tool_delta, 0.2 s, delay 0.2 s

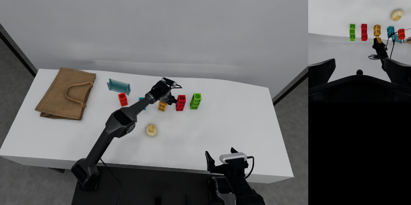R 281 758 207, -12 49 86, -99 -1 -14, 100. L 86 958 575, 14 94 30, -90 -1 44, 44. Camera 1101, 1 86 50, 100 -2 0

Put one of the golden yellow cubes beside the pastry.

L532439516512499534485
